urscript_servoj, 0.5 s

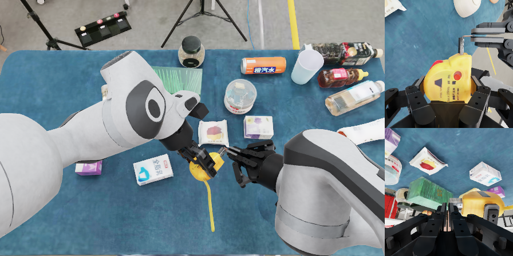R joints 38 -16 -25 -158 94 154 4, 429 -88 211, 42 65 -64, -84 54 -1, 4. L joints -1 5 -17 -135 -44 120 -2, 391 -16 181, -34 -55 -76, -41 -65 65, 66. Camera 235 -21 839, 36 7 -93, 15 -99 -1
servoj([0.6666, -0.2872, -0.4303, -2.7596, 1.6480, 2.6807, 0.0700]) # right
rq_move(242) # right
servoj([-0.0233, 0.0955, -0.2957, -2.3519, -0.7752, 2.0958, -0.0277]) # left
rq_move(58) # left

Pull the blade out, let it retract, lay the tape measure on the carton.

servoj([0.5592, 0.0492, -0.5915, -2.4203, 1.4434, 2.3888, 0.1494]) # right
rq_move(254) # right
servoj([-0.0247, 0.0936, -0.2976, -2.3515, -0.7773, 2.0958, -0.0326]) # left
rq_move(178) # left
